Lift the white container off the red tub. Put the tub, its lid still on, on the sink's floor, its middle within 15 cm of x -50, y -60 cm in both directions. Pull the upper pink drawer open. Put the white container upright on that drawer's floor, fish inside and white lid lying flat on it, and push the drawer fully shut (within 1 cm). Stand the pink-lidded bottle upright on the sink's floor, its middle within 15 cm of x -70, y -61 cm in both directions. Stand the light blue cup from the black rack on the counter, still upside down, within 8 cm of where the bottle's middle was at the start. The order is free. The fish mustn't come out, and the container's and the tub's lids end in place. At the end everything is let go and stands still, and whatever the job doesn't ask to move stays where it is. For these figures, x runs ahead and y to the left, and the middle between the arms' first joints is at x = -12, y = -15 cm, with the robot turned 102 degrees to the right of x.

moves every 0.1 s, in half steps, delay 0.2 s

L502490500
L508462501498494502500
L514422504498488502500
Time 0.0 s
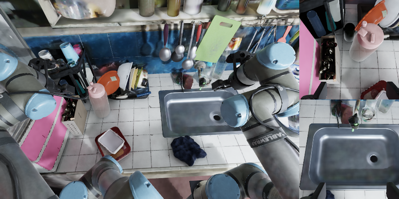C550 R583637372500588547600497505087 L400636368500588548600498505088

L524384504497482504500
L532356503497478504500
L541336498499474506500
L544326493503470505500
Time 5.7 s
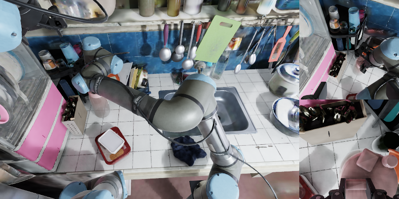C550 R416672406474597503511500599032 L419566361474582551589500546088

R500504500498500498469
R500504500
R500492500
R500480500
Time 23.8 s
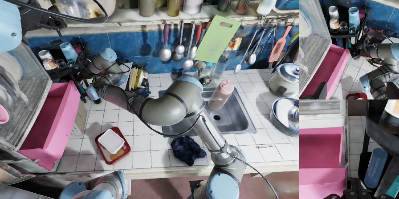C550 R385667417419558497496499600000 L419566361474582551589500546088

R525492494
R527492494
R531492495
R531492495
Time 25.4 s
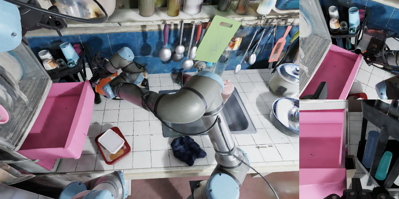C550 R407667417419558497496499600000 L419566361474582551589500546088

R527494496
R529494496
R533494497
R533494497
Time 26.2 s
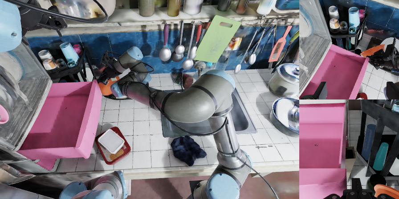C550 R418667418419558497496500600000 L419566361474582551589500546088

R520496499
R520486503
R520478503
R523470506
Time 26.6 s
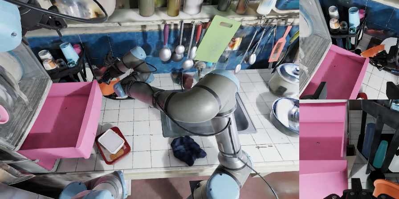C550 R422666417419558497496500600000 L419566361474582551589500546088

R521470507
R521468507
R519472507
R512482504
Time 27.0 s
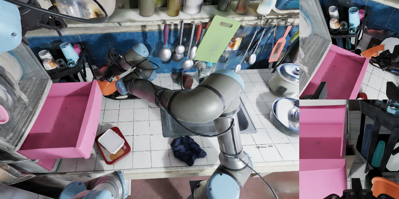C550 R425662418419558497496500600000 L419566361474582551589500546088

R506492503
R502494500
R502494500
R502496500
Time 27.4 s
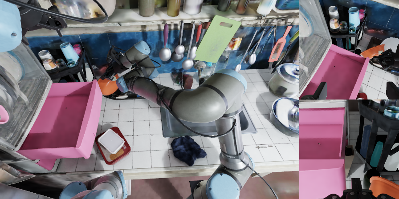C550 R427660419419558497496500600000 L419566361474582551589500546088

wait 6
R511498496500500500540
R524498491500500500540
R532500489500500500540
R532502489500500500540
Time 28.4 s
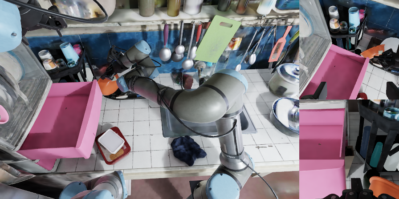C550 R428659419419558497496500600008 L419566361474582551589500546088

R526502490500500500540
R524500490500500500540
R522498491500500500535
R522498489500500500523
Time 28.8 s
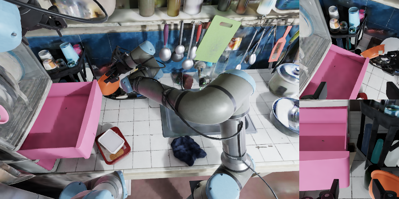C550 R434659417418558497496500600059 L419566361474582551589500546088

R520500491498500500510
R518502491
R517500493
R515500492
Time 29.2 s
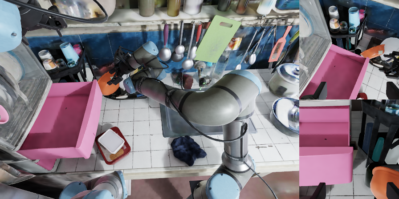C550 R437658415418558497496500600088 L419566361474582551589500546088

R511500496
R513494494
R517486493
R520478491
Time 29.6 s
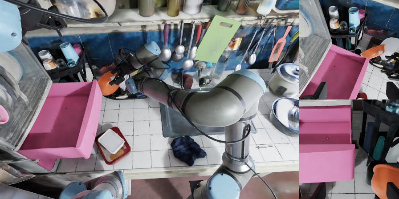C550 R440658414418558496496500600088 L419566361474582551589500546088

R517480493
R511490496
R505498497
hold
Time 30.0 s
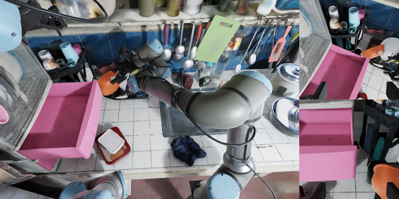C550 R443654413418558496496500600088 L419566361474582551589500546088

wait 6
R501506492500502500500
R504520472501510496500
R512536445499520492500
R524550423500528488500
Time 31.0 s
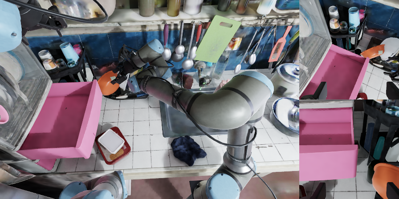C550 R443655412419558497497501600088 L419566361474582551589500546088

R538556413500534490500
R548556410499536492500
R555548419499536496500
R552538437500528498500
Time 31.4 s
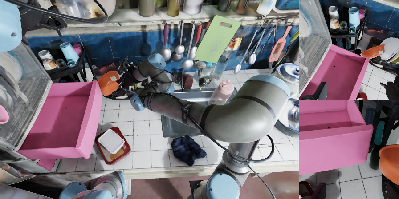C550 R449664398424563511515500599088 L419566361474582551589500546088

R536524461502518500500
R517510482500508500500
R503500496
hold
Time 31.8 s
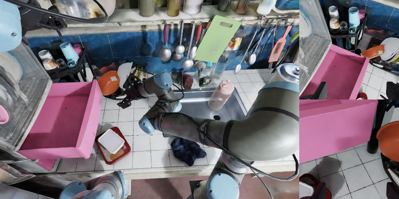C550 R457671387427564524531500595088 L419566361474582551589500546088

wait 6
R497508491
R488526472497504495500
R479550440493508493500
R471572411490514488500
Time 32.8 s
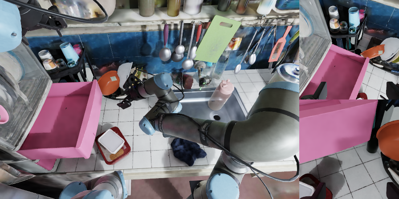C550 R457671386428565524532501595088 L419566361474582551589500546088

R475586387490518488500
R481596372490520486500
R492596365494522487500
R504592367498522490500
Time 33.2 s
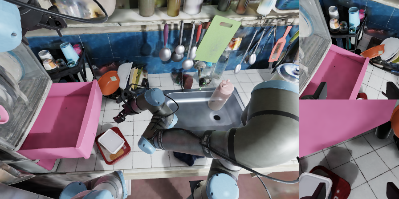C550 R452685370435571526541504591088 L419566361474582551589500546088

R517582375501522494500
R529570387504522499500
R533556404506520501500
R536542423508518503500
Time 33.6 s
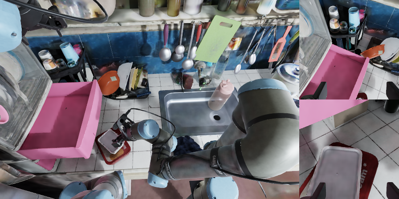C550 R453701346443575534553502585088 L419566361474582551589500546088

R531528440507512507500
R527518458507510507500
R516510476505506505500
R507504491
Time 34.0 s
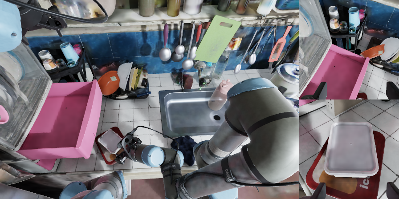C550 R459709332446572543562500579088 L419566361474582551589500546088

hold
hold
hold
hold
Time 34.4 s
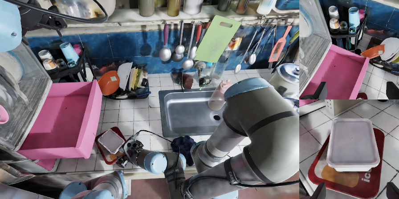C550 R461710330446571545564500577088 L419566361474582551589500546088

R493506503
R476518512
R455536528
R446552538
R451558541
R467546529
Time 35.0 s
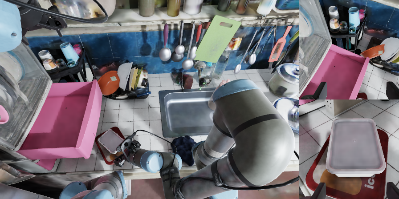C550 R456714333445571545563500577088 L419566361474582551589500546088

R485524516
R497506504
hold
hold
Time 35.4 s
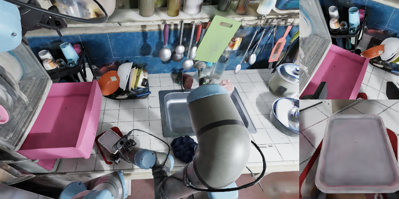C550 R450721337446571545563500577088 L419566361474582551589500546088

hold
R500498502500500500460
R500498502500500500460
R500498500500500500460
R498498500500500500460
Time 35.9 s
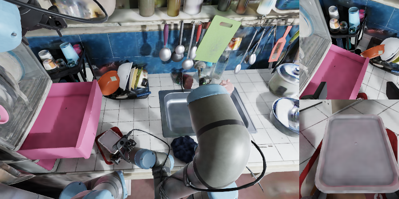C550 R450721337446571545563500577084 L419566361474582551589500546088

R498488500500500500460
R498480500500500500460
R500472500
R500474500
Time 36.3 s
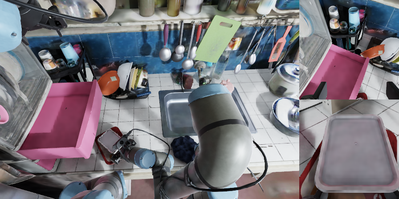C550 R450720338446571545563499577083 L419566361474582551589500546088

R500482500
R500492500
hold
hold
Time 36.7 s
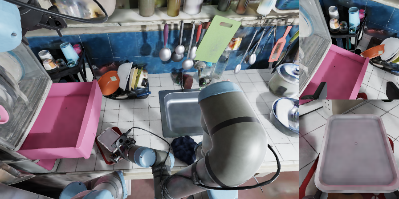C550 R450716338446571545563500577083 L419566361474582551589500546088

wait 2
R499496506
R498486526498508500490
R498468554498518500490
R501448583498528500490
R510430607500534500490
R523412625500540500490
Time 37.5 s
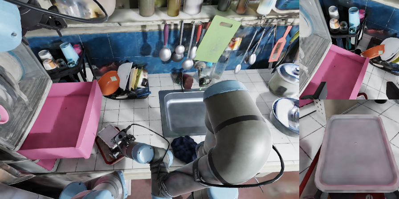C550 R450712344449571548569500573083 L419566361474582551589500546088

R540394638500544500490
R559380643500546500490
R578372639500546500490
R593368630502546502490
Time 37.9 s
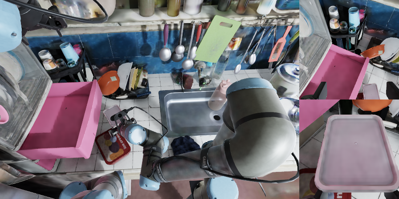C550 R455696367463572559585500553083 L419566361474582551589500546088

R604368615502544502490
R606378597502538500490
R600396576500532500490
R581420555500524500490
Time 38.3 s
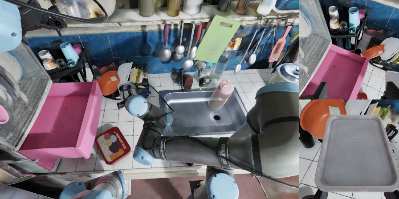C550 R472672390481571568596500527083 L419566361474582551589500546088

R552450532500516500490
R522478514502506500490
R506494503
hold
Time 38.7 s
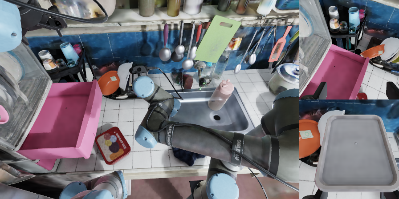C550 R485659399491571570599500513082 L419566361474582551589500546088

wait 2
R492498501
R465490501498502500490
R427480503
R386472503498504500490
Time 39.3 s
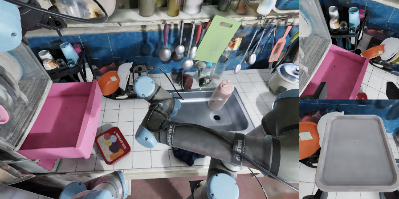C550 R485658399491571570599500513082 L419566361474582551589500546088

R356468500498504500490
R331468492498506500490
R313472481
R302478470498504500490
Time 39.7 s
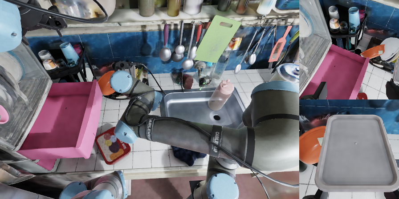C550 R464652399493572569599500510082 L419566361474582551589500546088

R300486457498504500490
R304494448500506500490
R315504439
R334510434502504500490
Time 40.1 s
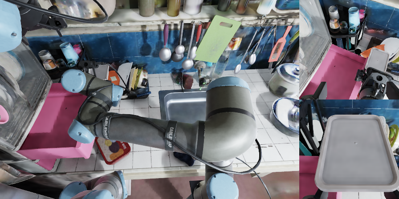C550 R428648393495572569600500507082 L419566361474582551589500546088

R358514434502504500490
R384516440
R414514452502502500490
R448510470
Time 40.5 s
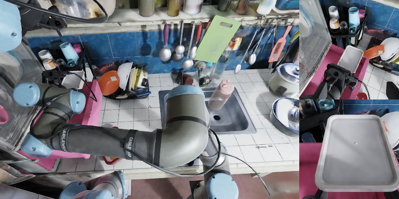C550 R399649382497572570600500505082 L419566361474582551589500546088

R478506486
R494504497
hold
hold
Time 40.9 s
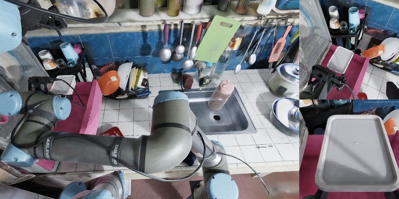C550 R390651377497571570600500504082 L419566361474582551589500546088

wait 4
R496520499
R492572501
R490632500
R498668500
R506660499
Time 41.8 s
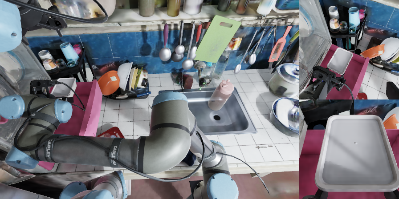C550 R389659377497571570600500504082 L419566361474582551589500546088

R510614500
R506554501
R502514500
hold
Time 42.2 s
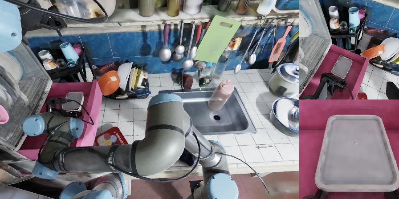C550 R389684376497571570600500504082 L419566361474582551589500546088

hold
hold
R502500500500500500514
R500500500500500500506
R502496490500500500506
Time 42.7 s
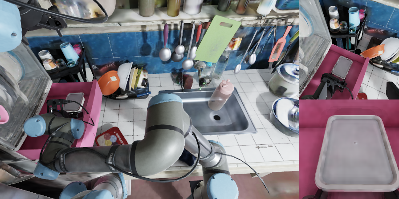C550 R390685376497571570600500504082 L419566361474582551589500546088

R501492482
R500490476
R501484478
R501476478
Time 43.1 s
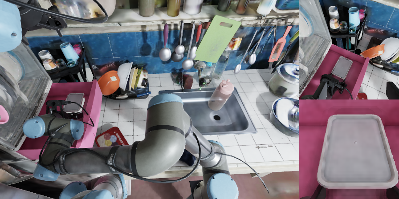C550 R390685375497571570600500504088 L419566361474582551589500546088

R501470478
R499470478
R498478484
R498478484
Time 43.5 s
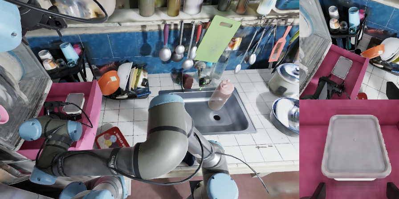C550 R390682371497571570600500504088 L419566361474582551589500546088

R501476482
R500478484
R499488492
R498494498
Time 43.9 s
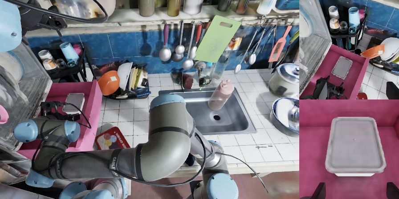C550 R390678368497571570600500504088 L419566361474582551589500546088

R500494498
R500496498
R500496500
hold
hold
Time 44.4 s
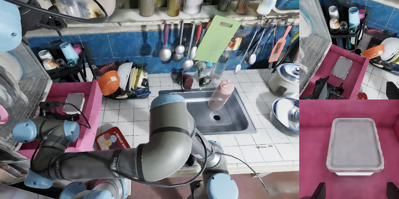C550 R390677367497571570600500504088 L419566361474582551589500546088

R503460505500494500500
R516374515500480500500
R533296523500468500500
R539310522500470500500
R523400512500484500500
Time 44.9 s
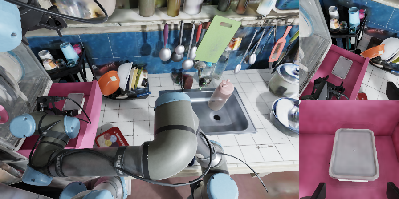C550 R392664368492571570599500512088 L419566361474582551589500546088

R508476503
hold
hold
hold
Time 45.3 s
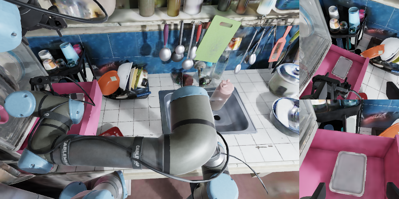C550 R395645370485571569598500522088 L419566361474582551589500546088

R501502504
R509506509496496497500
R520512517492492497500
R533516525488486496500
R542516533486480496500
R547518536484474496500
R553516536484468498500
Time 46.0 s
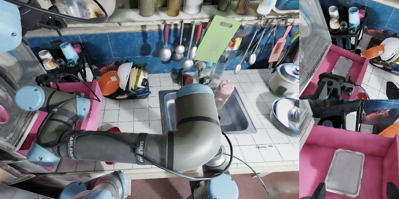C550 R399648374482575564596500528088 L419566361474582551589500546088

R557514535486464502500
R564508534489458504500
R566502530493456507500
R569496527497452508500
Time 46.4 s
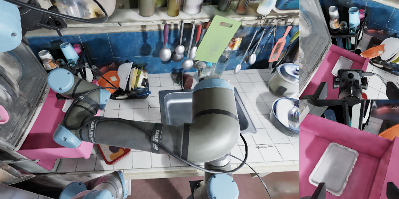C550 R409651380470580552588503547088 L419566361474582551589500546088

R570490521500452510500
R571484515506452513500
R569478509510454516500
R568474504514454516500
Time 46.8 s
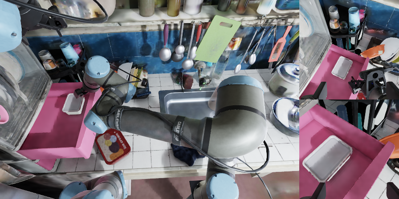C550 R421650385452579538570508571088 L419566361474582551589500546088

R565474500516458517500
R561474497518462515500
R555476494518468515500
R546480493516474513500
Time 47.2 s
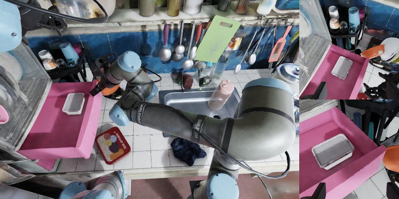C550 R434645385435570529546507588088 L419566361474582551589500546088

R535484493513482510500
R521490495509490505500
R510496498504496503500
hold
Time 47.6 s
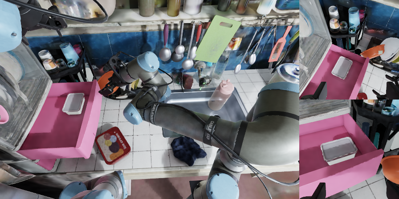C550 R441642384426562524532501595088 L419566361474582551589500546088

hold
hold
hold
R486514502500492498500
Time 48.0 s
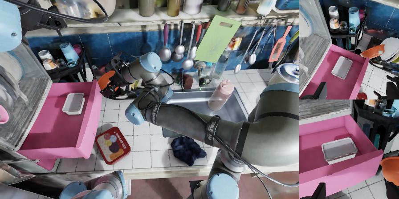C550 R442642384425562524531500595088 L419566361474582551589500546088

R453550505500476500500
R418596508502458502500
R406626508501448506500
R420624506501450508500
R449590504501464508500
